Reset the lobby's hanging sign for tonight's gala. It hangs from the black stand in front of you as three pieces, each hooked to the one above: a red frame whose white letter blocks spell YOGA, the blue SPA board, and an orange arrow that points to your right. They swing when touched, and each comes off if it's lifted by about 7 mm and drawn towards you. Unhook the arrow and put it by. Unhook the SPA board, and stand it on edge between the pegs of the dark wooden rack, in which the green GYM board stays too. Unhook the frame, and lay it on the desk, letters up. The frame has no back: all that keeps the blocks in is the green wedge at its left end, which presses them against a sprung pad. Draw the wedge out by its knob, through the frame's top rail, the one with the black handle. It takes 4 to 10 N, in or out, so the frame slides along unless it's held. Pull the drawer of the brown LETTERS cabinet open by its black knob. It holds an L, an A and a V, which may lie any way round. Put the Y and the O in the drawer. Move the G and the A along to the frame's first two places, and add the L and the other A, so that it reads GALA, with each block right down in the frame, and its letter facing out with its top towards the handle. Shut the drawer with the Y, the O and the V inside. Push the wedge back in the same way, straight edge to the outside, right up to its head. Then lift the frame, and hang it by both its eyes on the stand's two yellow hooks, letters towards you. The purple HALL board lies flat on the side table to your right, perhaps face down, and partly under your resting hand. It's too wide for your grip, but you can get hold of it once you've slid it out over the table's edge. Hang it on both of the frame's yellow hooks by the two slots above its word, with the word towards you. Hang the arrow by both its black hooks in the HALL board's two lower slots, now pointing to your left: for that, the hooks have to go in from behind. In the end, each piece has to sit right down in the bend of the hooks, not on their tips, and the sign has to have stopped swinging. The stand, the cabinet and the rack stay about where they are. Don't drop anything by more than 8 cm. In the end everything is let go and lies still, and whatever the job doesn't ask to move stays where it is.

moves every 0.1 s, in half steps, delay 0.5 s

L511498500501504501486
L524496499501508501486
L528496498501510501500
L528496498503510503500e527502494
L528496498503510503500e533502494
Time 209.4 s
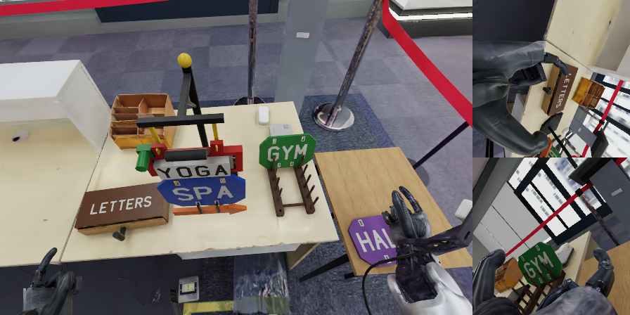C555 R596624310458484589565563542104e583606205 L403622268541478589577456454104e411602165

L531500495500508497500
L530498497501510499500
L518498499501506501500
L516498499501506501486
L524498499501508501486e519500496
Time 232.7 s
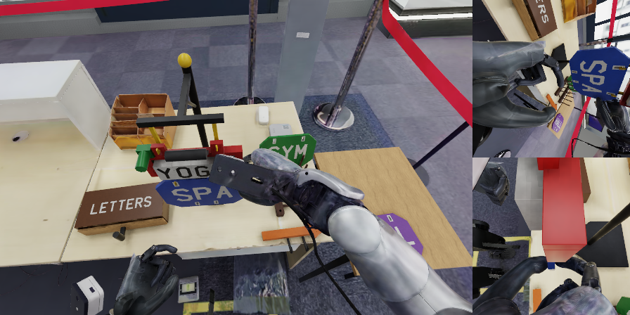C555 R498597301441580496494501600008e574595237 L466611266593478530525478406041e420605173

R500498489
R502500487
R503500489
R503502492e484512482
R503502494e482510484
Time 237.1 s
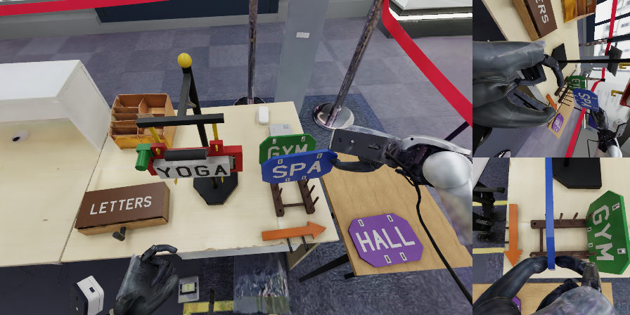C555 R553606323450587498493499600008e597584240 L466611266593478530525478406041e420605173

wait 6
R504518504499504501495
R508536509
R503554503498502504495
R500558500
R499562496497498503495
R497554497
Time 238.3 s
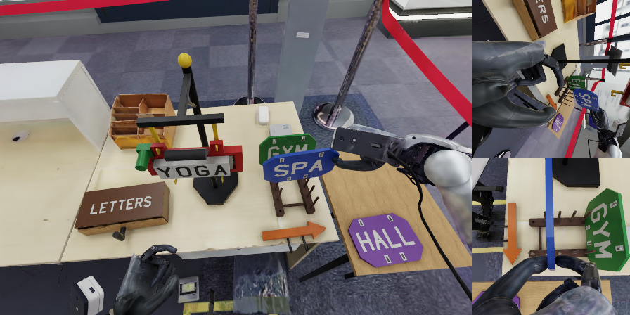C555 R554606324450587499494498600008e597583241 L466611266593478530525478406041e420605173

R497536500
R496526501500500503495
R496524501
R497522500
R497516500
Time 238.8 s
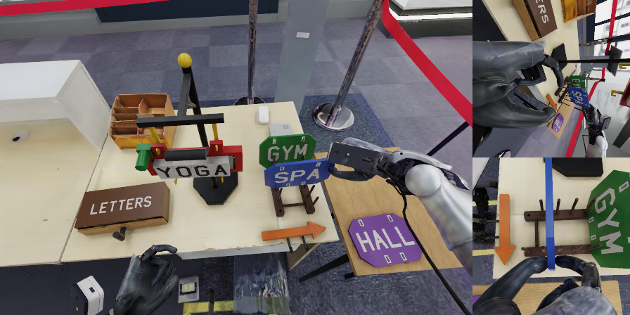C555 R556620325448585499495499600008e595584241 L466611266593478530525478406041e420605173

R497514500
R496508501
R496508501499500501495
R496510501
R496512498
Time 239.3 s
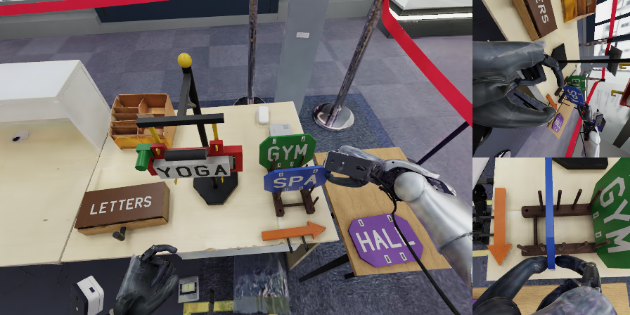C555 R556627325447585499496499600008e592585243 L466611266593478530525478406041e420605173

R496508498
R497504500500500503514
R496502501500500503513
R496500501500500500507
hold
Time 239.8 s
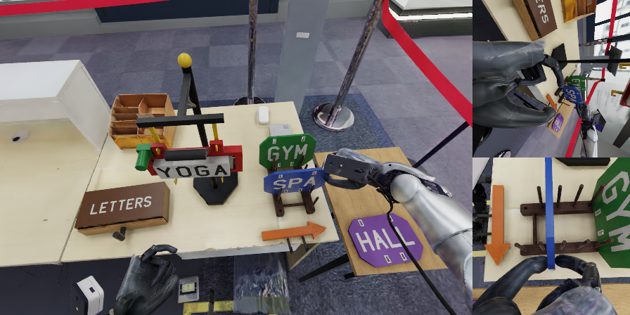C555 R556630325447585498496499600008e590584244 L466611266593478530525478406041e420605173

hold
hold
R499502499500500500520
R499502499499500501520
R499502499499500501510
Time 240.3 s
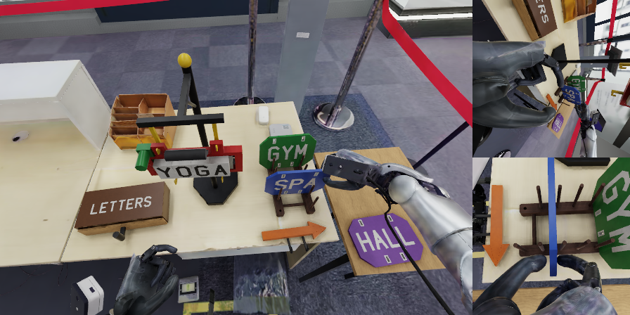C555 R556630325446584499496499600014e589584244 L466611266593478530525478406041e420605173

hold
hold
hold
hold
hold
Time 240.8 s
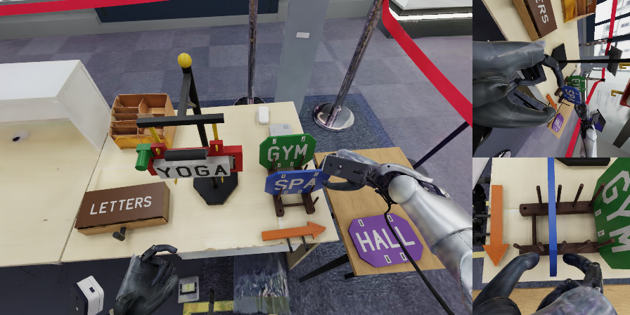C555 R556630325446584498496499600031e589584244 L466611266593478530525478406041e420605173

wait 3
R508492500 L501490504507498507500
R517484501 L503480506511496515500
R525480501 L504474507514494515500
R523484501 L503480506511496512500
R523484501500500497507 L503480506510496510500
R520482501500500497507 L503478506509494513500
R521476502 L504478507511494515500
R521476502 L504478507512496513500
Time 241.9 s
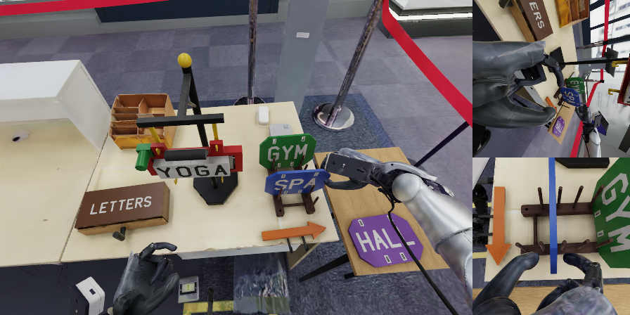C555 R557628325445584498495499600031e591584244 L467609267593482531529485405041e420605173

R515488502 L501486504507498507500
R511484500 L501488504504498504500
R508476500 L501488504505496509500
R511474500 L501486504507496510500
R511476500 L501486504507496507500e490502507
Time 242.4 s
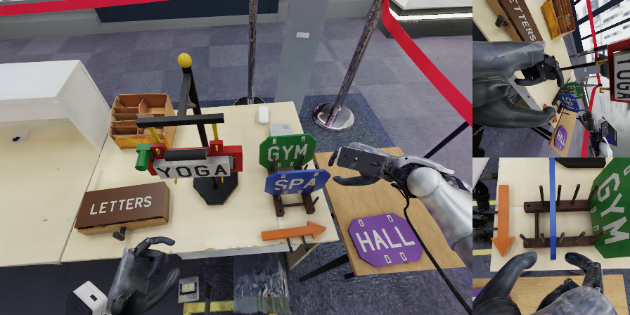C555 R562623325446584498495500600036e595583243 L467604268594491534534497406041e420605173

R513474499 L501486504507496507500e488502508
R511472500e523488495 L500486506507498510500
R508480500e520488498 L501488504507498507500
R508492500 L503482506511496512500
R506498500 L504476507514494517500
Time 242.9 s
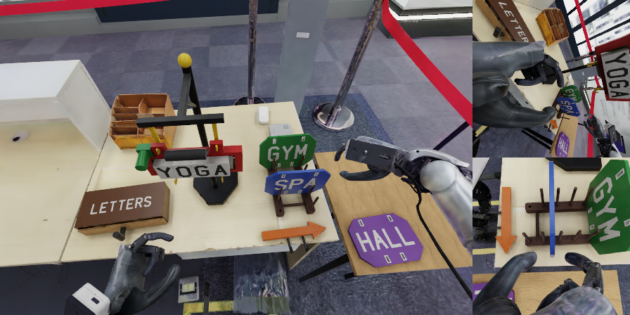C555 R564617325446584498495499600036e598581242 L468601269593496537537505407041e420605174

L504470510515494519500
L504470510515494519500
L502470511515492519500
L504472510514492517500
L504472510515494516500
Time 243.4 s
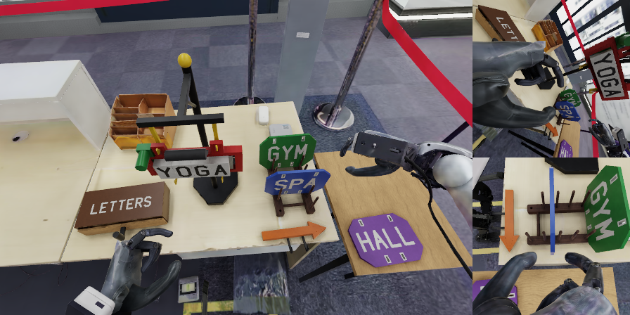C555 R565612325446584498495499600036e601580242 L469597270592502540539515409041e419605176

L504470510516494518500
L502470511515492519500
L502470511515492519500
L505470512516492518500
L505472512515494516500
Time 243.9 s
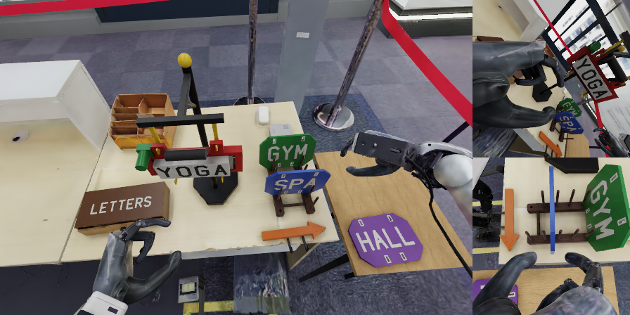C555 R565612325446584498495499600036e601580242 L470591273588512547540534415041e419606178

L505472512515494516500
L504472513515492519500
L505472512514494517500
L505472512515494519500
L505472514516492520500
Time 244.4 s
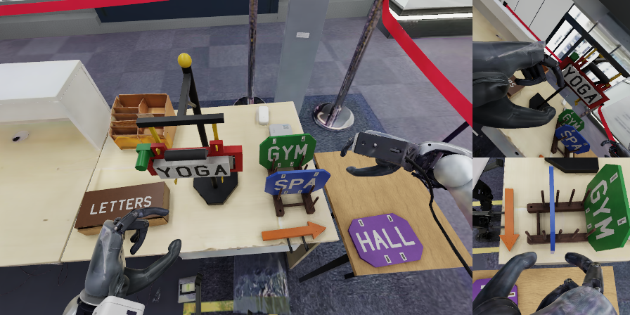C555 R566612325446584498495499600036e601579241 L471584275581521555538552423041e419606182

L504472513515494516500
L505472512515494516500
L507474513515494519500
L505474514514494517500e492498529
L504474513514494517500
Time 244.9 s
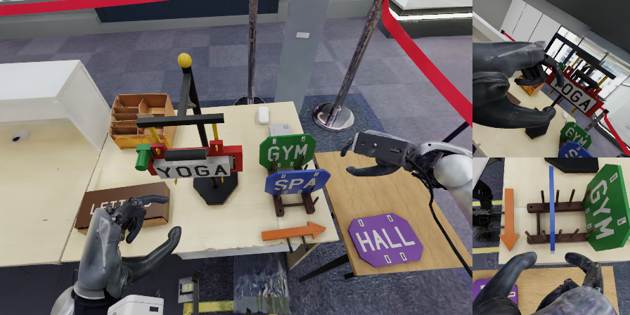C555 R566612325446584498495499600036e601579241 L472578278573527563532567434041e419607187

L502478511514494517500
L502480511514494515500
L504484510511496512500
L503486509508496512500
L503486509508496512500
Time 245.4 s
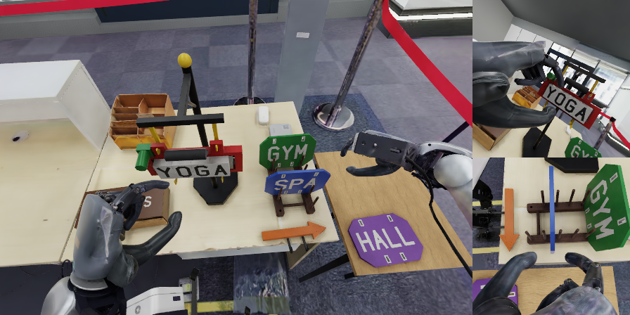C555 R566612325446584498495499600036e601579241 L473572282564530571524580444041e419607193

L503486509510498510500e484496523
L501488507507498510500e481496523
L498490507507496510500
L501490504507496507500
L501492504505498506500
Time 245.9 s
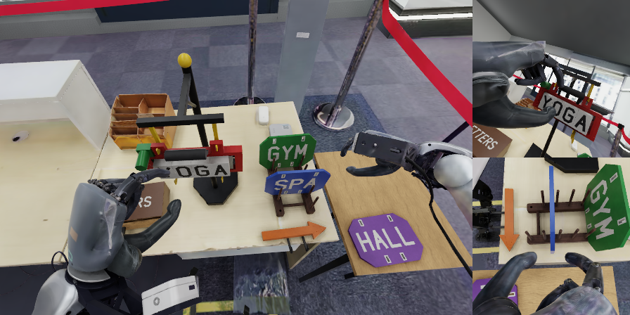C555 R566612325446584498495499600036e601579241 L474568284557530576516587454041e418606198

L503492506504498504500e481494521
L503492506504498507500e476492525
L498492507507498510500
L500492506507498507500
L500492506507498507500
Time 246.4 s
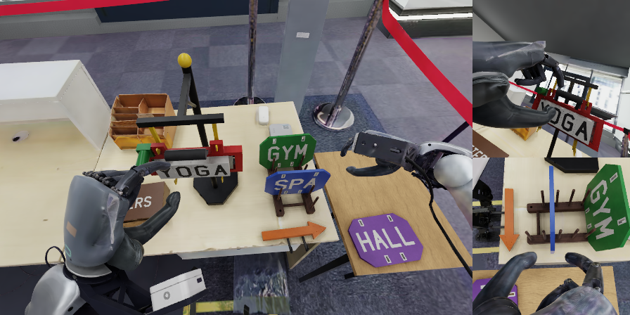C555 R566612325446584498495499600036e601579241 L474565285553530580510591459041e416605202

L500492506505498509500e481492523
L503492506505496509500e476490527
L498490507505496509500
L500492506505498506500
L500496503
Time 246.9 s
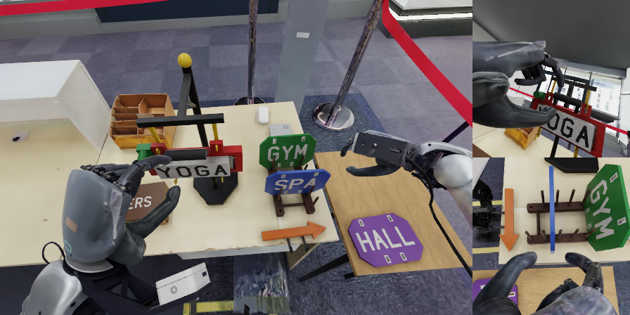C555 R566612325446584498495499600036e601579241 L475563287549529582506593463041e413604206

Le488496508
Le490496507
L496498501
hold
hold
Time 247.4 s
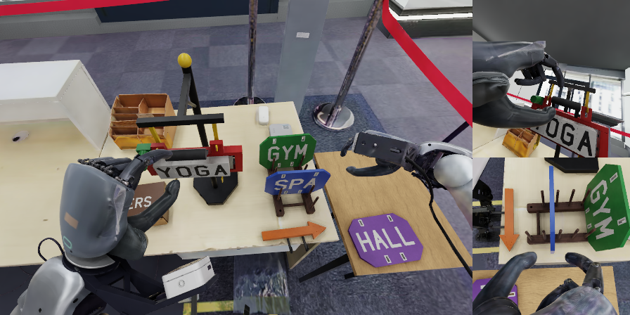C555 R566612325446584498495499600036e601579241 L475562288546529584502594467041e410603210

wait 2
L503502509
L508504514
L512504516
L512502513e495490524
L508502509e486488524
L501500513
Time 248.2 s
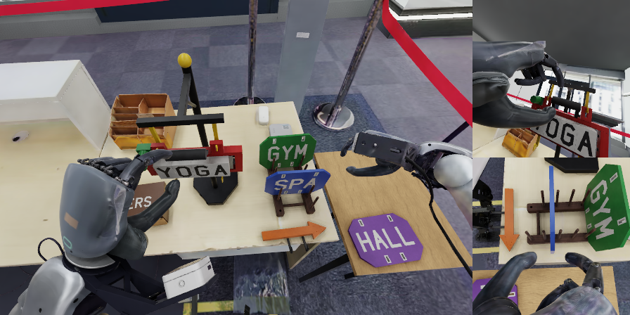C555 R566612325446584498495499600036e601579241 L475562288546528584501595467041e409602211

L505502512
L507502510
L508502509
L510502507e497492517
L508502506e495492515
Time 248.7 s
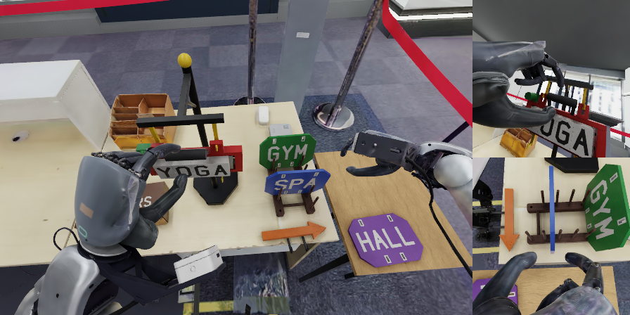C555 R566612325446584498495499600036e601579241 L477563291546528584502594467041e409600215

L501500510
L503502509
L504502507
L505500506
L506500503
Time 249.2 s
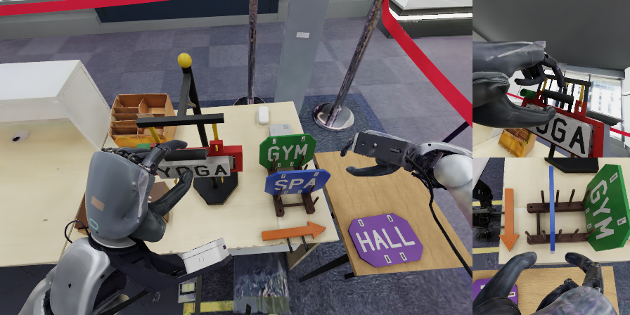C555 R566612325446584498495499600037e601579241 L479564293546529584502594467041e410599218

L504500502501500499460
L503500500501500499460
L503502500500500500487
L503502500500500500488
L503502500500500500488
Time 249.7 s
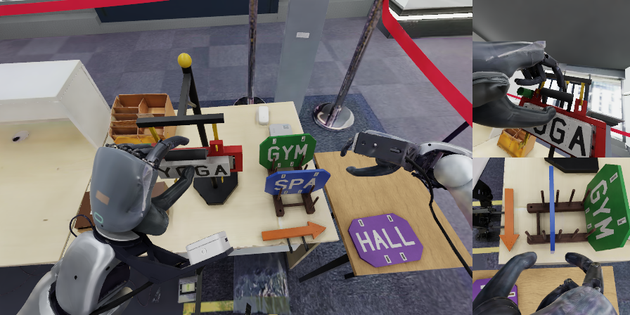C555 R566612325446584498495499600037e601579241 L479564295546529584501594467041e410599219

L500502500500500500488e494496505
L500494500e494494508
L500484500
L500486500
L500490500
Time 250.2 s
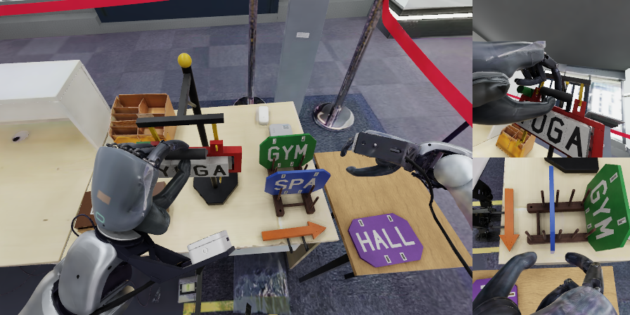C555 R566612325446584498495499600037e601579241 L479564296546527585502595468014e410599219

L500496500
hold
hold
L500496500
hold
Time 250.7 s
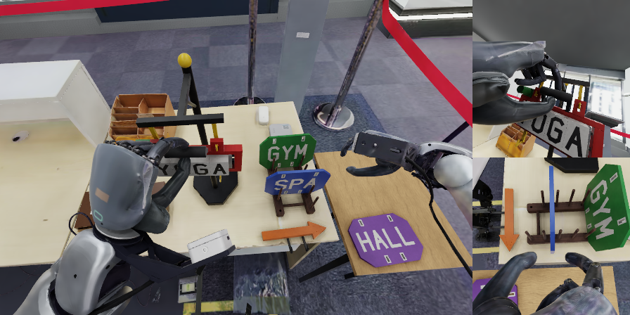C555 R566612325446584498495499600037e601579241 L480563296546528585501595468014e410598221

hold
hold
L499498499500498494490
L497498500502496490490
L499500499502498493490
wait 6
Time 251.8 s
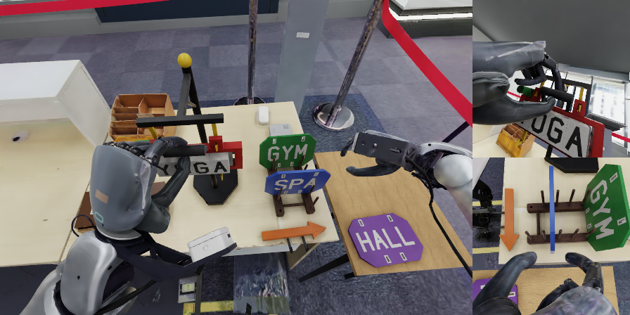C555 R566612325446584498495499600037e601579241 L479562296545525585506595469014e411599220

hold
L501502501
L502502496
L502502490
L500502489
L500502492
L500502494
L500502492
L499502490
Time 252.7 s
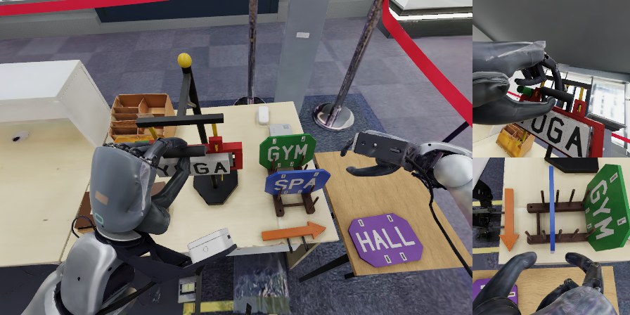C555 R566612325446584498495499600037e601579241 L479562295546525585506595469014e411599220

L500502492
L500502492
L500502492
L499504490
L499506490
